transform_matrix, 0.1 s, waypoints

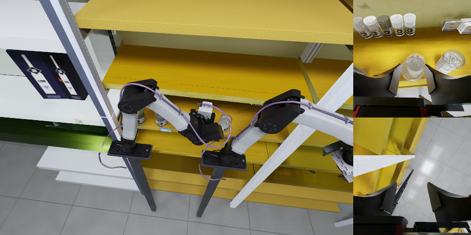R -51 -608 176, 34 -40 -85, -90 -42 -16, 78. L 166 -109 111, 98 -10 -19, -10 -99 -1, 58. Camera -421 -54 841, 61 8 -79, 12 -99 0
right matrix: 0.289 -0.896 0.337 -0.051 -0.815 -0.415 -0.403 -0.608 0.501 -0.158 -0.851 0.176; gripper: 0.078
left matrix: 0.191 -0.101 0.976 0.166 -0.031 -0.995 -0.097 -0.109 0.981 -0.012 -0.193 0.111; gripper: 0.058

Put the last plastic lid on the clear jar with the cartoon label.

right matrix: 0.300 -0.892 0.338 -0.051 -0.809 -0.425 -0.405 -0.607 0.505 -0.152 -0.850 0.176
left matrix: 0.192 -0.038 0.981 0.189 0.016 -0.999 -0.042 -0.118 0.981 0.024 -0.191 0.115; gripper: 0.047
